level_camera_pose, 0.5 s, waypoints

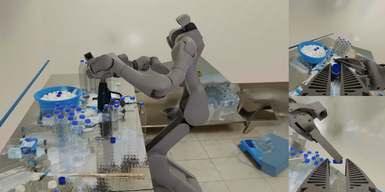R -288 511 1778, -86 7 -50, -49 -36 79, 50. L -297 499 1765, -22 36 91, 85 -39 36, 27. Base. Camera 845, 0 34 94, 100 0 0
R428628694414507450451464579050 L426625691478536591585461536027 B500500500

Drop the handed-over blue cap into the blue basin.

R427628694414507450451465580018 L426625691477536590585462537016
